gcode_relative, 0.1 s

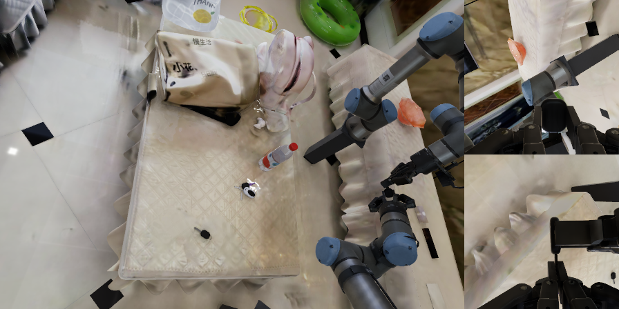R 2 -20 324, 7 41 -91, 14 90 42, 3. L -31 0 315, -14 -89 -42, 47 32 -82, 26. Camera 544 692 945, -6 -53 -84, -77 -52 38

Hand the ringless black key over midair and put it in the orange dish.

T1 G91 G1 X0.0 Y0.0 Z0.0 A0.0 B0.0 C0.0 S0.0
T2 G91 G1 X0.0 Y0.0 Z0.0 A0.0 B0.0 C0.0 S4.4
